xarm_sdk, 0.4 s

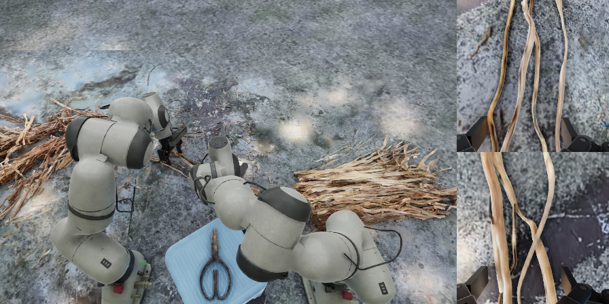R 365 11 21, -2 -5 -100, -90 44 0, 88. L 501 261 20, -35 -20 -91, -87 42 25, 88. Camera -178 -39 1161, 54 3 -84, 3 -100 -2
right.set_servo_cartesian([365.1, 10.6, 20.6, -180.0, -3.2, -116.2])
right.set_gripper_position(850)
left.set_servo_cartesian([501.3, 261.1, 20.1, 164.8, -18.8, -110.5])
left.set_gripper_position(850)

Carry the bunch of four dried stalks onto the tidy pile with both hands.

right.set_servo_cartesian([365.6, 11.0, 10.3, -179.9, -3.1, -116.1])
left.set_servo_cartesian([484.4, 268.7, 20.7, 165.5, -18.6, -110.6])
